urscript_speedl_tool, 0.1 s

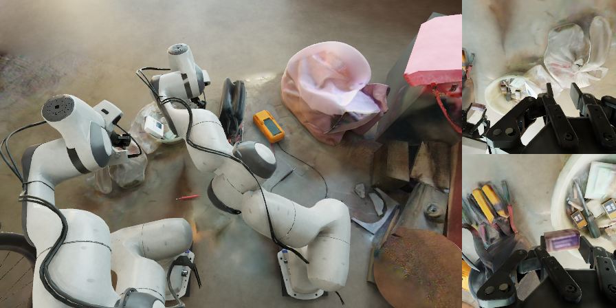R -155 940 705, 3 100 1, -88 2 47, 49. L -377 782 433, -3 97 25, -99 0 -15, 31. Camera 1117, 1 89 46, 100 -1 0

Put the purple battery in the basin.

speedl(in_tool([0.062, 0.087, 0.035, 0.03, 0.01, -0.10]), a=5) # right
rq_move(227) # right
speedl(in_tool([0.000, 0.000, 0.000, 0.00, 0.00, 0.00]), a=5) # left
rq_move(166) # left
